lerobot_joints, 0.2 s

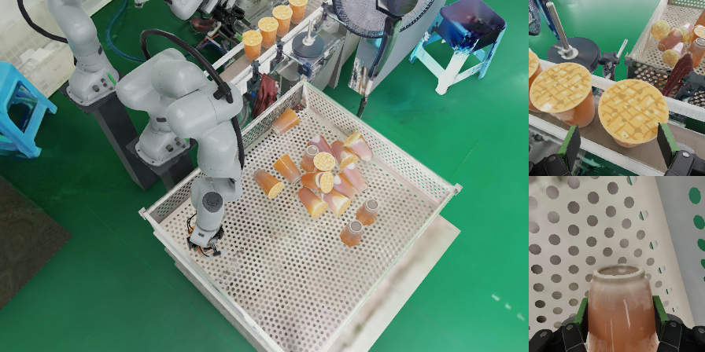R joints -93 53 -13 -136 25 187 -11, -219 -580 -168, -22 7 -97, -88 41 23, 69. L joints -13 21 -15 -126 -110 149 145, 528 -147 127, 30 -77 -56, -93 -37 1, 88. Camera -459 -1096 1399, 36 30 -88, 65 -76 0
{"right_j1.pos": -93.2, "right_j2.pos": 52.9, "right_j3.pos": -12.8, "right_j4.pos": -136.5, "right_j5.pos": 25.3, "right_j6.pos": 186.9, "right_j7.pos": -11.2, "right_grip.pos": 79, "left_j1.pos": -13.2, "left_j2.pos": 21.1, "left_j3.pos": -15.5, "left_j4.pos": -126.2, "left_j5.pos": -110.4, "left_j6.pos": 149.2, "left_j7.pos": 144.8, "left_grip.pos": 100}

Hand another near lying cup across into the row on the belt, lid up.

{"right_j1.pos": -89.8, "right_j2.pos": 48.0, "right_j3.pos": -15.7, "right_j4.pos": -139.0, "right_j5.pos": 25.4, "right_j6.pos": 182.7, "right_j7.pos": -11.7, "right_grip.pos": 32, "left_j1.pos": -12.3, "left_j2.pos": 12.0, "left_j3.pos": -15.6, "left_j4.pos": -133.7, "left_j5.pos": -104.5, "left_j6.pos": 146.1, "left_j7.pos": 139.6, "left_grip.pos": 100}
